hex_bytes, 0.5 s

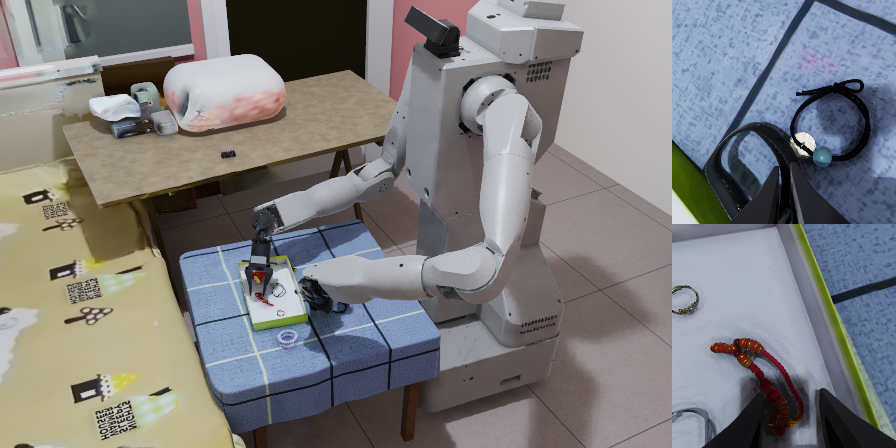R -231 1277 1514, -8 77 -63, -99 -10 0, 34. L -34 1266 1452, 9 83 55, 78 29 -56, 7. Camera 1299, 0 56 83, 100 0 0

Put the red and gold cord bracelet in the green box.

89A82D74E8008008009C28856F66648377D8782FC9
